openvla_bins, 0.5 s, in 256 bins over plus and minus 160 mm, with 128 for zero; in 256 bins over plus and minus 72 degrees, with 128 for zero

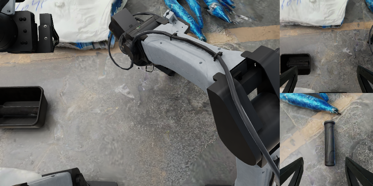R 82 -111 690, 42 -13 90, 78 55 -28, 71. L -219 -107 486, 9 -8 99, 100 -1 -9, 98. Camera 690, -8 -40 -91

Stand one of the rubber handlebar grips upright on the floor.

147 142 172 124 131 127 136 128 128 128 128 128 128 255
